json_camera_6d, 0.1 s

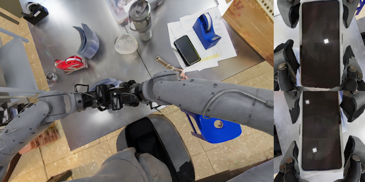R -58 18 563, -63 12 77, -18 -98 1, 89. L -105 26 569, 81 -13 57, 18 98 -3, 87. Camera 682, -21 -7 -97
{"right": {"position": [-0.058, 0.018, 0.563], "rotation": [-0.760, 0.130, -0.636, -0.175, -0.984, 0.008], "gripper": 0.089}, "left": {"position": [-0.105, 0.026, 0.569], "rotation": [0.556, -0.128, -0.821, 0.176, 0.984, -0.034], "gripper": 0.087}}

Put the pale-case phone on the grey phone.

{"right": {"position": [-0.058, 0.018, 0.563], "rotation": [-0.759, 0.131, -0.637, -0.177, -0.984, 0.008], "gripper": 0.066}, "left": {"position": [-0.105, 0.026, 0.569], "rotation": [0.555, -0.128, -0.822, 0.178, 0.984, -0.034], "gripper": 0.066}}
